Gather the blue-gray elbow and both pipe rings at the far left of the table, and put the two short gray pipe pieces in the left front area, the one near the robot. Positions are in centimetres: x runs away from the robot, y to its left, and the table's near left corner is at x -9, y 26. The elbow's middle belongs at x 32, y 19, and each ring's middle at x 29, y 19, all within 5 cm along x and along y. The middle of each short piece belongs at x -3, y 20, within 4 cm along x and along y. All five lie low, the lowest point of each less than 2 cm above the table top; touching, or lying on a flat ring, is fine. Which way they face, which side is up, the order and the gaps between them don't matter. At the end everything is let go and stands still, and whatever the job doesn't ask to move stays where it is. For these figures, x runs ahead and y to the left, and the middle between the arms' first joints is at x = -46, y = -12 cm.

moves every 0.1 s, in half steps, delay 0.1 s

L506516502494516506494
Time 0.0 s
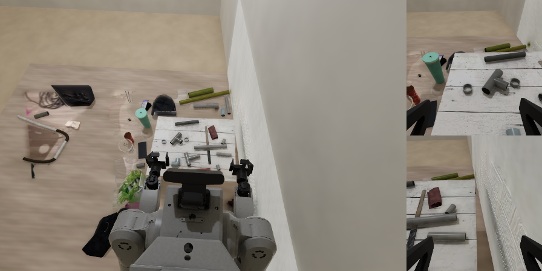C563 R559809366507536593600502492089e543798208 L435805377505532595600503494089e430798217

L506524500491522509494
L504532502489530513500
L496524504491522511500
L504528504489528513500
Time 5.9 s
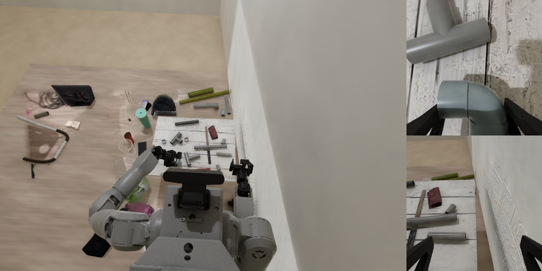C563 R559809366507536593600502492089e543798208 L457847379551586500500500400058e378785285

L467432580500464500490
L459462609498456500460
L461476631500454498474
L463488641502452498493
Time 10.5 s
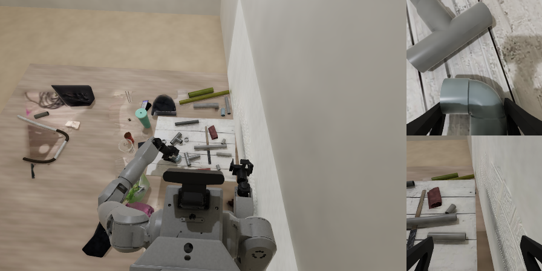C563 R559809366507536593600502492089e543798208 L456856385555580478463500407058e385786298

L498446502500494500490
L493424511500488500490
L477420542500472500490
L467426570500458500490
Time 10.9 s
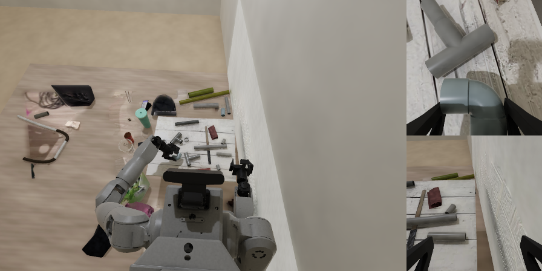C563 R559809366507536593600502492089e543798208 L456844387557580483473500404058e383784298

L458452599500450500490
L453474613500448500490
L450490626498446500490
L462488629500446498490
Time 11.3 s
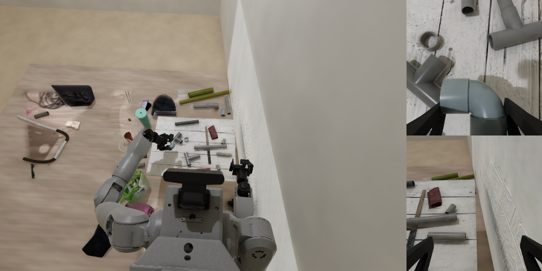C563 R559809366507536593600502492089e543798208 L444840408558582505511499401058e385784302

L467486632500448496490
L465486633500448496490
L461488635500446498490
L463488631502446498490
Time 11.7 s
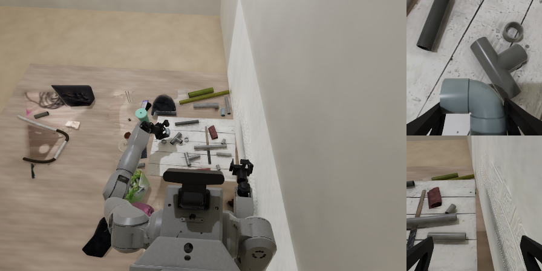C563 R559809366507536593600502492089e543798208 L435839434551581527548499412058e395783312

L466496629502448496490
L470506622500450496490
L480528596500456496490
L493544573500462496490
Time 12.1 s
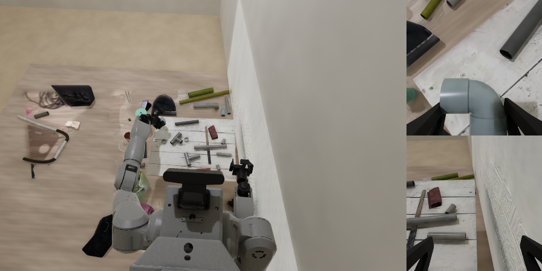C563 R559809366507536593600502492089e543798208 L426843458537581545576501436058e408781324

L507554538500474496490
L513558511498482496490
L512546499498492496490
L508532501
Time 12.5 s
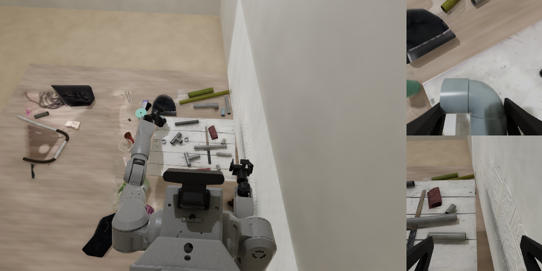C563 R559809366507536593600502492089e543798208 L427855461531581549585500447058e418778331

L502516504
L499504508
L496500504500498498529
L500498502500498498529
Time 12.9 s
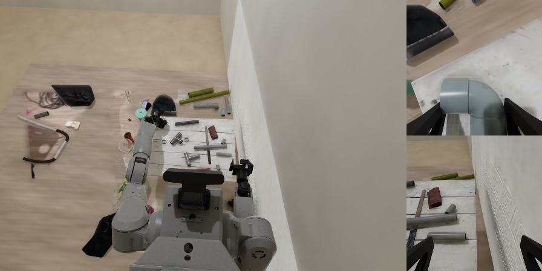C563 R559809366507536593600502492089e543798208 L426856463532581550585500447059e420777333

L502496502500500498526
L502496502500500498506
L502496502
L502494504
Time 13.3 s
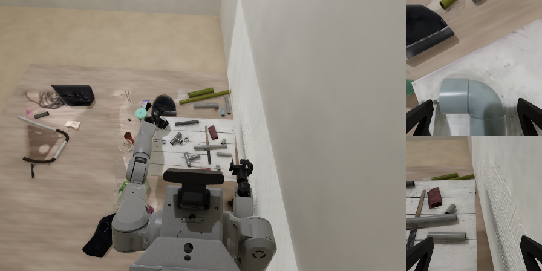C563 R559809366507536593600502492089e543798208 L426857462532581550585499447085e419778332

L502494504
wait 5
L500474500
L498450500
L499422480500502502500
L487418451496502506500
L483446399491502509500
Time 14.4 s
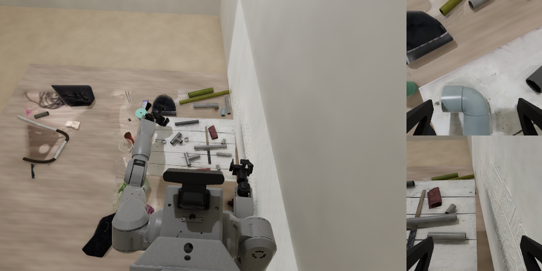C563 R559809366507536593600502492089e543798208 L429842460532581549585499447085e415782325

L483474361487504511500
L487502334483504511474e423556363
L490510320483506513474e424548357
L492514326485504511486e497566358
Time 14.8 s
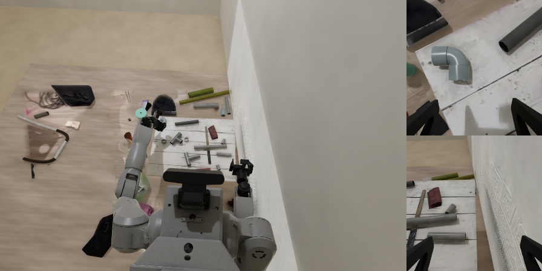C563 R559809366507536593600502492089e543798208 L427839439528586542584499446057e406790308

L493514334485504511500e557576364
L498526372487502509500e571564395
L521544400486502505500e565548424
L532544440492502501500e539526455
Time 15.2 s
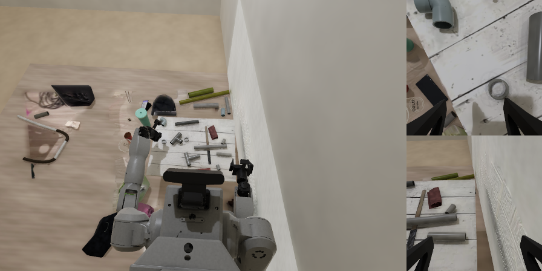C563 R559809366507536593600502492089e543798208 L423841419522590536584501445058e409798293

L519524479
L500504496
L489488509
L492490507
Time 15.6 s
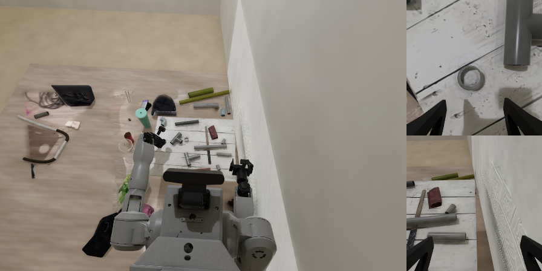C563 R559809366507536593600502492089e543798208 L427846414525591533583498445058e413801288

L496494504
L498498504
hold
hold
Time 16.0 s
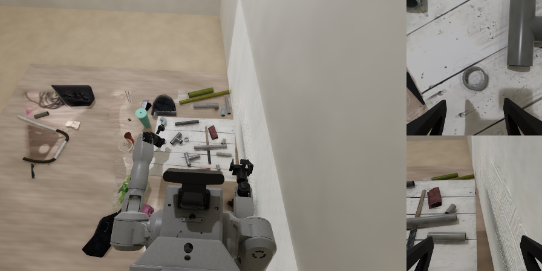C563 R559809366507536593600502492089e543798208 L427845415524591534583498445058e413801289

hold
hold
L504520506
L509540513
L513552517
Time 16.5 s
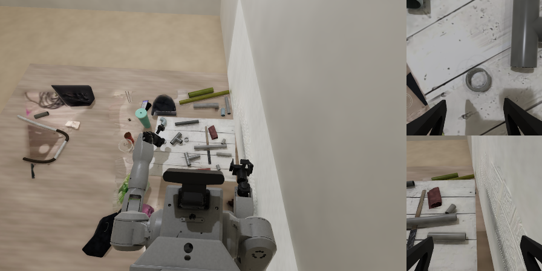C563 R559809366507536593600502492089e543798208 L425848417523591535583500445058e415801290

L523554517e556506522
L521542515e553504519
L521532513
L518520507
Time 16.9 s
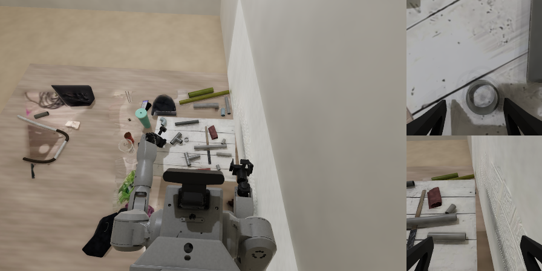C563 R559809366507536593600502492089e543798208 L429857419524591534583499444058e422801293

L508512505
L502506504500500500460e520502507
L502502500498500500460e518502505
L508500499498500498460
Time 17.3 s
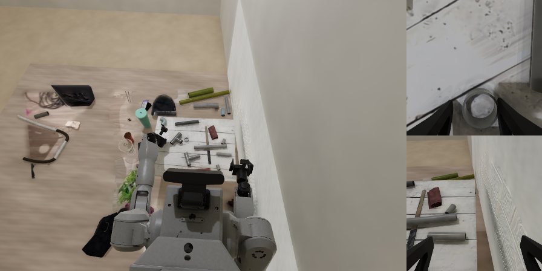C563 R559809366507536593600502492089e543798208 L427858421522591535584501445032e424801294

L512500499500502496469
L508502499500500498469
L506502498500500498469
L504502498
